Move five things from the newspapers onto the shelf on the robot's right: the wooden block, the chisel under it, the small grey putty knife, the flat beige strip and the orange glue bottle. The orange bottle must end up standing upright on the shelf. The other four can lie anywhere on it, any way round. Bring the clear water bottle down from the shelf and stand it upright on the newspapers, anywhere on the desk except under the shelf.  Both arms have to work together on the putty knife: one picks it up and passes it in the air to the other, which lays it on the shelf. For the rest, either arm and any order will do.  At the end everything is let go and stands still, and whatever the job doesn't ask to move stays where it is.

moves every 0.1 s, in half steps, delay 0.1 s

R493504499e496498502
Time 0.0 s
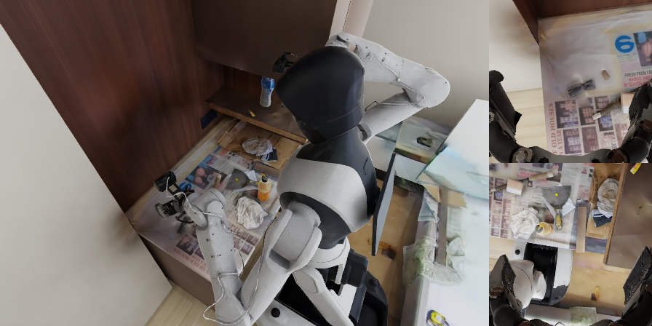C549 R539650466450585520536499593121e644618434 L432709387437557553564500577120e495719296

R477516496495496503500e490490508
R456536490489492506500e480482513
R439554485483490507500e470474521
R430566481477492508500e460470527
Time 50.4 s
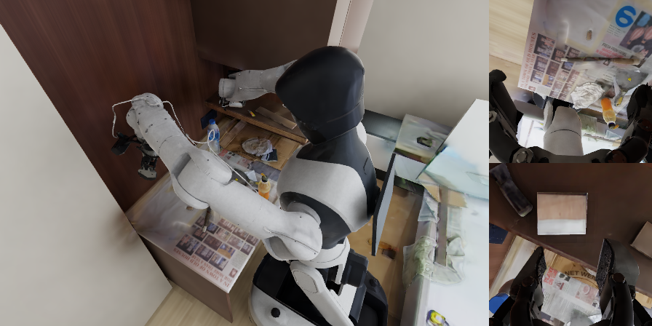C549 R493702536507573568599500490056e544622451 L419685407487599504515498599117e475623343

hold
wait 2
R484522484496496502500e496506502
R451578440483490507500e484522509
R416652377466484512500e469544519
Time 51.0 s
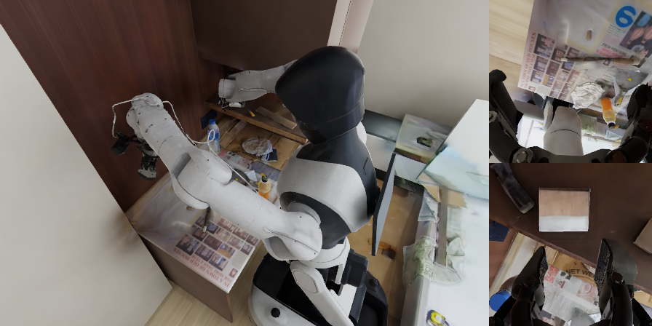C549 R491705533505575567600501491054e543624451 L419685407487599504515498599117e475623343

R399702316451484515500e461566528
R403716266442488518500e456580531
R447630346463494511500e474552519
R462614336460500511500e477554517
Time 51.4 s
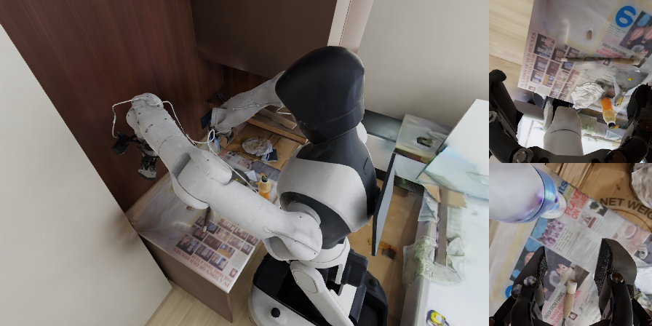C549 R473741498490591540599511499054e536635456 L419685407487599504515498599117e475623343

R456622291449508515500e474570523
R469628254440510511500e472582520
R482582311454512507500e481566515
R493542388472510504500e490542510
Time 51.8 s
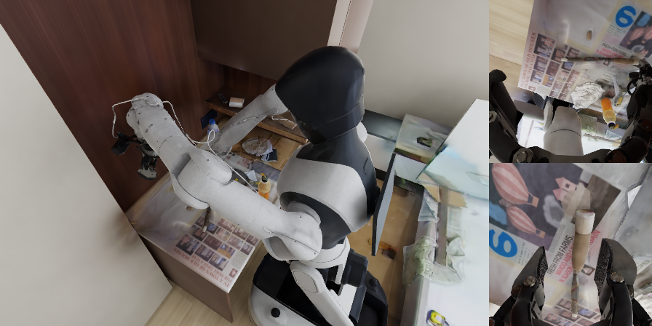C549 R466763458483598508598518488054e532647459 L419685407487599504515498599117e475623343

R497516454489504501500e496518505
R498506492
hold
hold
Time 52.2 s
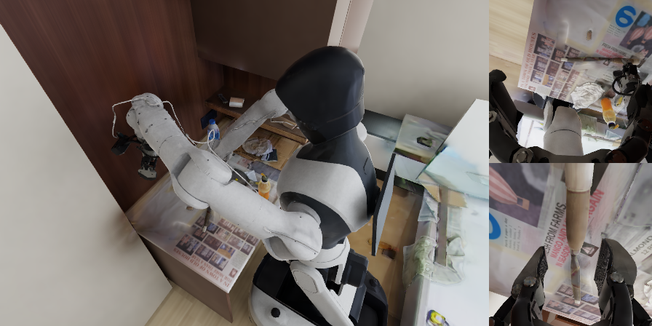C549 R465767448482598501597518484054e531652460 L419685407487599504515498599117e475623343

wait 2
R500512500
R500524500
R502532499e501538522
R502532499e503542526
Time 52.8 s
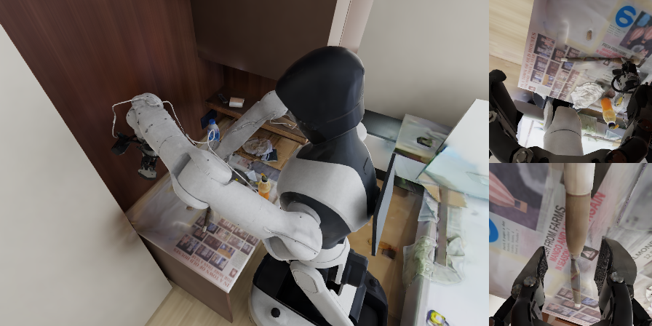C549 R465770448482598501597518484054e531654460 L419685407487599504515498599117e475623343

R502526495
R502520495
R500516500
R500512500e502520512
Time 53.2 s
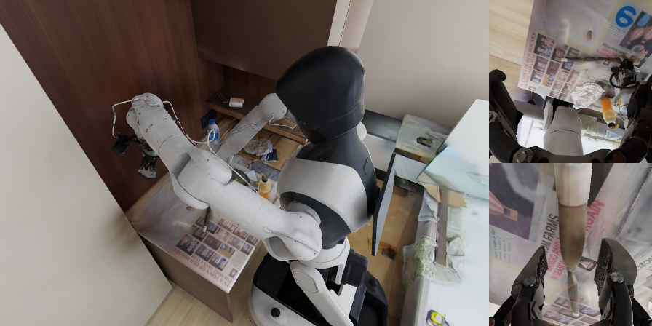C549 R465774448482598501597518484054e531660463 L419685407487599504515498599117e475623343

R500510500e505518513
R501506497497500499460
R501502497497500499460
R500500500498500501467
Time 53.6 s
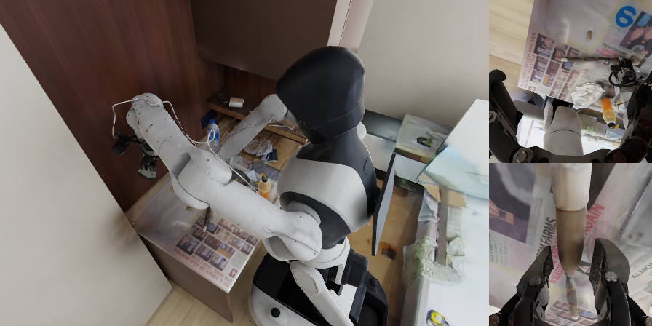C549 R465776448482598501597518484033e531662465 L419685407487599504515498599117e475623343

R500500500500500500486
R500500500500500500485
R500500500500500500485
R502486504
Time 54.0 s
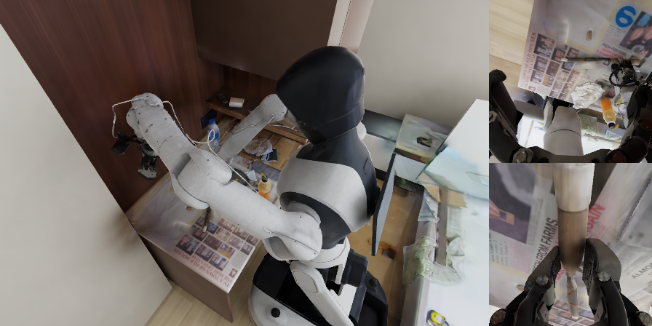C549 R465776448482598500597518484024e531662465 L419685407487599504515498599117e475623343

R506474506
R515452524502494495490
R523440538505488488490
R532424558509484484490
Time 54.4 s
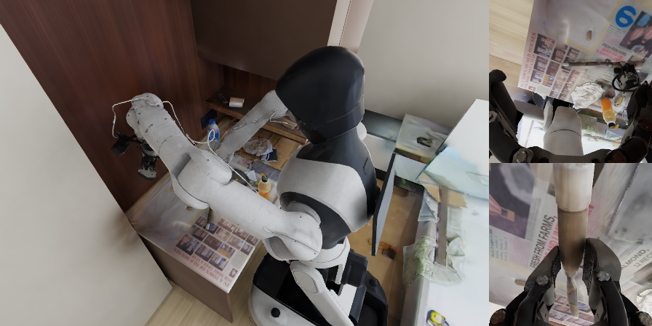C549 R468770451486599500598514487020e533657467 L419685407487599504515498599117e475623343

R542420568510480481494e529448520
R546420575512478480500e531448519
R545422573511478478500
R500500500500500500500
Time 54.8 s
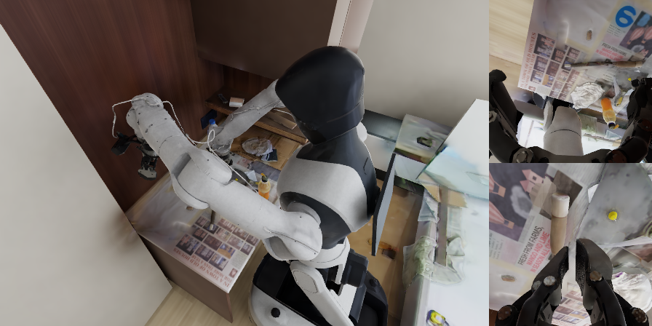C549 R478755464501600506600499503007e538648470 L419685407487599504515498599117e475623343

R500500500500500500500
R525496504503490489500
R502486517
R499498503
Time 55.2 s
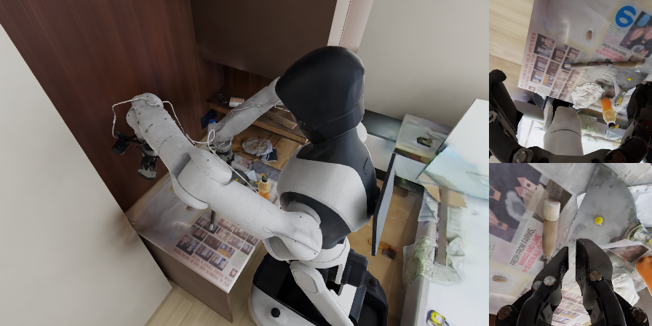C549 R479753466503600507600496506007e539646470 L419685407487599504515498599117e475623343

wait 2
R487518484496506502500e490516494
R459556443489520506500e467554482
R444586407483530507500e454586471
R461576412484524504500e463576470
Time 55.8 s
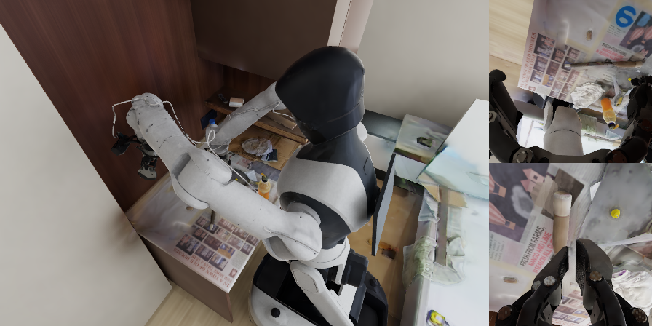C549 R473759459500600503600500496007e536651468 L419685407487599504515498599117e475623343

R485540456491510500500e483538486
R495510491
hold
hold
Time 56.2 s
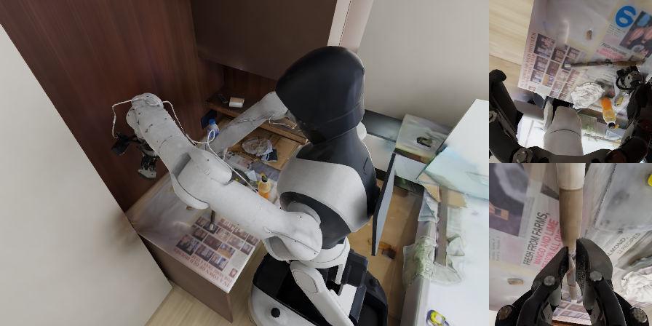C549 R470767451499600497599500489007e532660465 L419685407487599504515498599117e475623343

hold
R499500498500500500540
R500500500500500500540
R500500500500500500533
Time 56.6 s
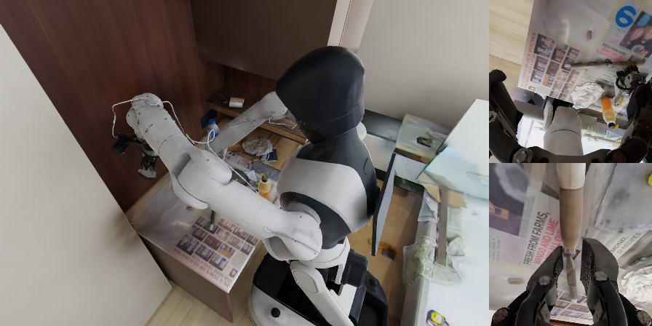C549 R470767451499600497599500489028e532660465 L419685407487599504515498599117e475623343

R500500500500500500515
R500500500500500500505
hold
hold
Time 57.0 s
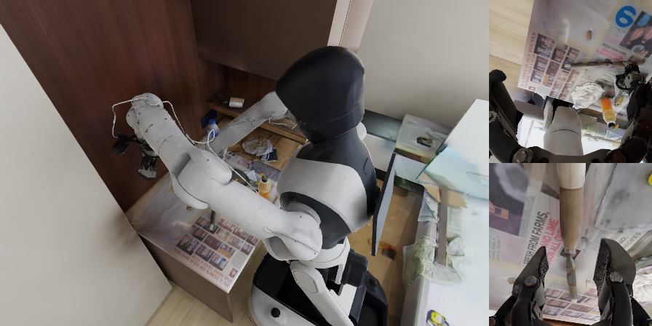C549 R470766450499600497599500489052e532660465 L419685407487599504515498599117e475623343

hold
R500512500
R500524500
R500530500
R501532502500498500500
R501526502
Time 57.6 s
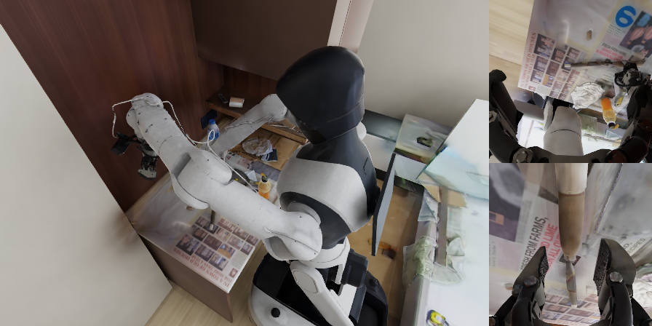C549 R470771451499600497599500489052e531663465 L419685407487599504515498599117e475623343

R500520500
R498516501
R498512501e492498486
R501510502e494494485
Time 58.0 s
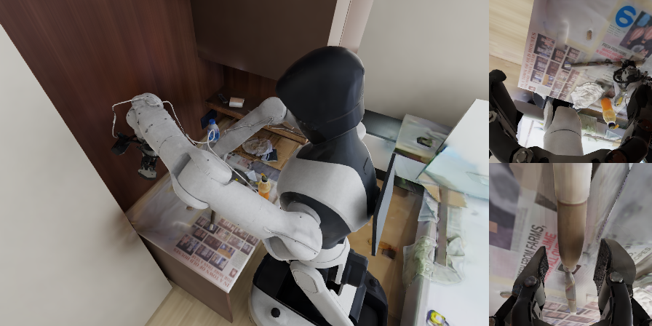C549 R470775450500600496599500490052e530665464 L419685407487599504515498599117e475623343

R498502505503498501460
R497500506501500502460
R496498502501500502469
R499498503500500500485
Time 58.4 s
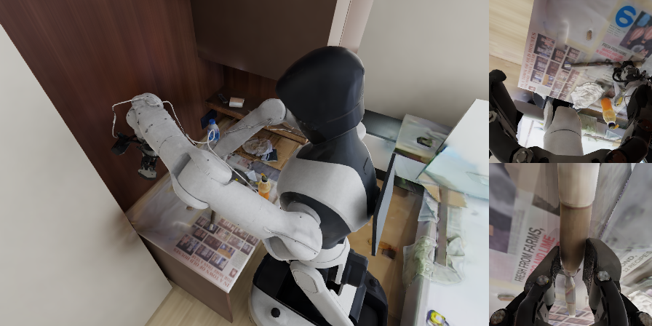C549 R470776450500600497600500490024e530665463 L419685407487599504515498599117e475623343

R499498503500500500485
R499498503501500502485
R501486506
R505472509
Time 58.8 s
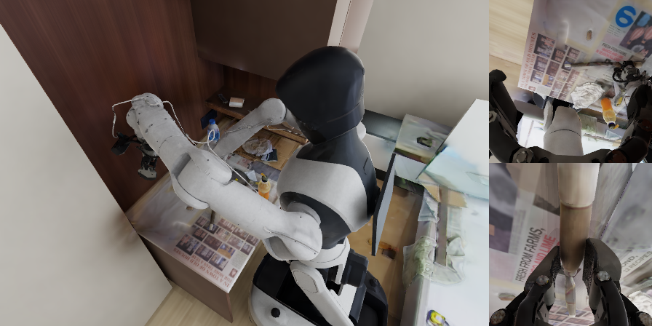C549 R470775451499600497600501490024e530664463 L419685407487599504515498599117e475623343

R513450523502496495490
R523436533503490489490
R530422550507482487490
R537414559509478484490
